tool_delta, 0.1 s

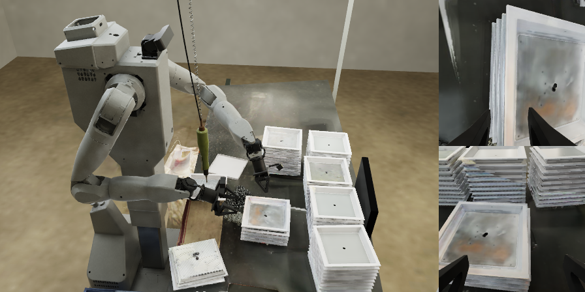R 65 1140 1238, 94 34 -8, -9 1 -100, 89. L 213 1208 1411, 27 84 -48, -14 -46 -88, 35. Camera 1349, 0 56 83, 100 0 0

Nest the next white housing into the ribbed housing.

R502500500 L498501513501499502501
